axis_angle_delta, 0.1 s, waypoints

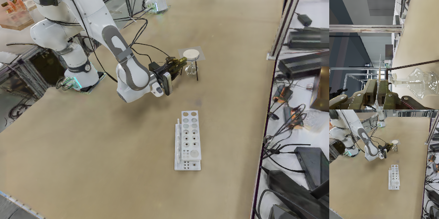R 570 162 140, 48 88 0, 0 0 -100, 2. Camera 884 -595 724, -35 56 -75, 90 41 -12

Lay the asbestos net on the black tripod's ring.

position: -0.2 0.7 -0.5; rotation: -0.99 0.10 0.11 0.1; gripper: 0.0
